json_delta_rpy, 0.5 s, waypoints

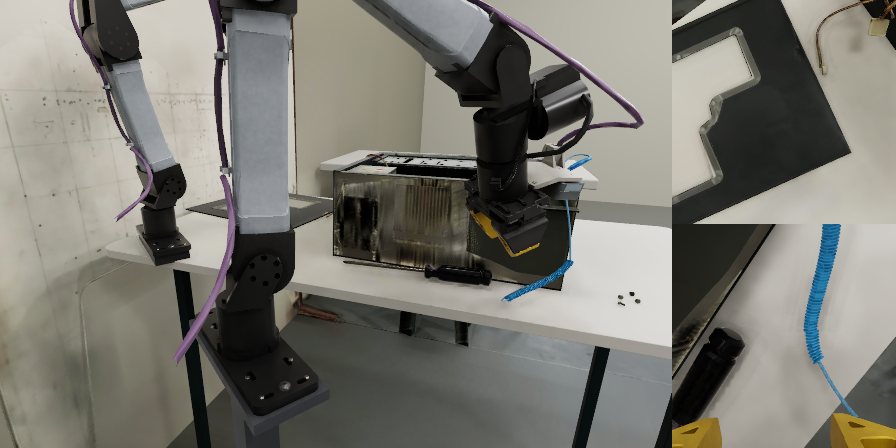R 352 -314 107, 42 9 -90, -30 -92 -24, 39. L 272 272 326, 47 0 -88, -2 -100 -1, 93. Camera -134 -599 289, 54 78 -30, 82 -57 0

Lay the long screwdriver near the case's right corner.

{"right": {"position": {"x": -30.7, "y": 77.2, "z": -21.1}, "rotation": {"roll": 13.8, "pitch": 0.3, "yaw": -25.4}}, "left": {"position": {"x": -0.1, "y": -0.1, "z": 0.2}}}
